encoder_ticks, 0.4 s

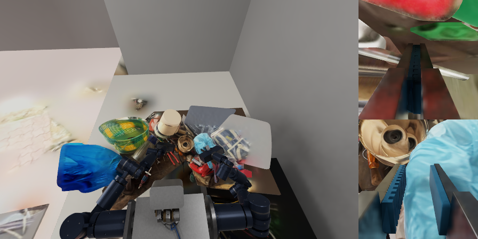R joints 134 -79 45 123 21 -102 -144, 453 -245 227, 65 30 -70, 42 -91 0, 19. L joints -4 121 104 -45 -22 -3 1, 643 31 18, 70 -21 -68, 28 96 -1, 0. Camera -41 -35 1249, 62 -3 -79, -5 -100 0
3575,1152,2557,3450,2291,883,410,19,2008,3429,3235,1538,1798,2011,2056,0

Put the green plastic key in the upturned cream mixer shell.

3575,1150,2554,3448,2291,883,409,18,1975,3425,3183,1464,1823,2061,2067,0
